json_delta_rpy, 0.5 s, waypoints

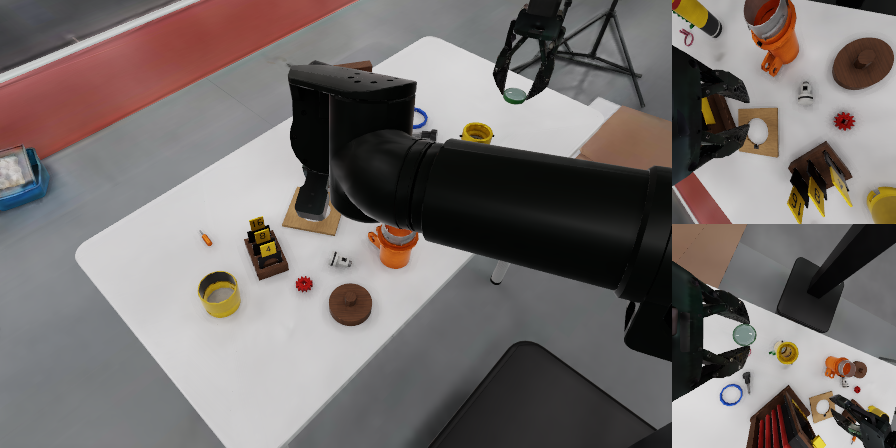R 405 -305 201, -11 24 -96, 93 37 -1, 45. L 549 75 56, 14 -22 -97, 85 53 0, 45. Camera 73 535 789, 45 -44 -77, -70 -71 0

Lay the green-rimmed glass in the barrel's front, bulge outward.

{"right": {"position": {"x": 13.2, "y": 68.3, "z": 0.7}, "rotation": {"roll": -0.2, "pitch": 0.1, "yaw": -5.4}, "grip": 0.00}, "left": {"rotation": {"roll": -0.1, "pitch": 0.0, "yaw": 0.1}, "grip": 0.47}}
